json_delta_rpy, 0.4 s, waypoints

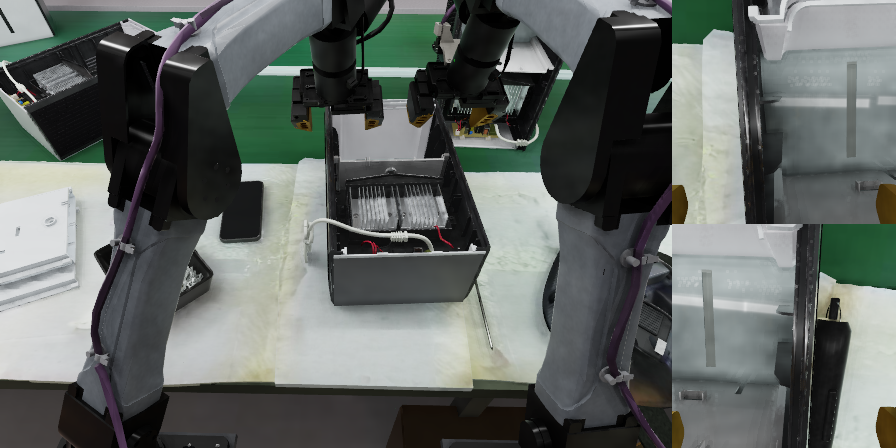R 463 -164 173, 27 8 -96, 11 -99 -5, 80. L 456 9 170, 34 -3 -94, 2 -100 4, 80. Camera -90 -3 546, 66 2 -75, 2 -100 -1

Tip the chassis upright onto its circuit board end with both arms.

{"right": {"position": {"x": 4.1, "y": -5.7, "z": -42.6}, "rotation": {"roll": -4.0, "pitch": 6.4, "yaw": -3.0}}, "left": {"position": {"x": -2.0, "y": 8.1, "z": -52.7}, "rotation": {"roll": 3.4, "pitch": 8.2, "yaw": 1.0}}}
